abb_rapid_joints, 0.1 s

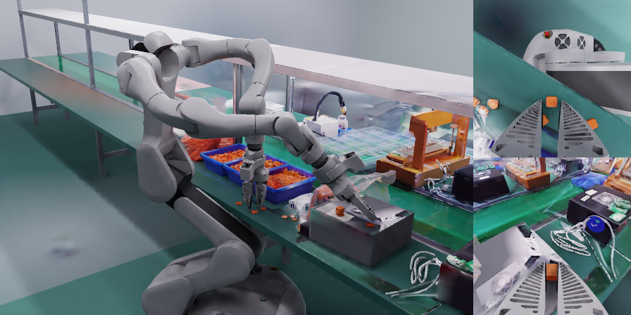R joints -19 -29 -57 -53 59 -49 4, 822 -193 161, 64 23 -73, 32 -95 -1, 21. L joints -14 9 124 -101 -83 58 -9, 377 10 25, 0 3 -100, -100 7 0, 32. Camera 908 -1672 869, -32 88 -34, 94 34 0
T_ROB_R: MoveAbsJ [-18.9,-29.5,-56.5,-53.1,58.5,-49.4,3.9], vmax, fine, tool0;
T_ROB_R: g_MoveTo 20.5;
T_ROB_L: MoveAbsJ [-14.4,9.3,124.2,-101.3,-82.7,57.9,-8.6], vmax, fine, tool0;
T_ROB_L: g_MoveTo 32.1;

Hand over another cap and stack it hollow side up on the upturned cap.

T_ROB_R: MoveAbsJ [-18.9,-29.5,-56.8,-53.0,58.2,-49.3,4.1], vmax, fine, tool0;
T_ROB_R: g_MoveTo 18.8;
T_ROB_L: g_MoveTo 33.0;
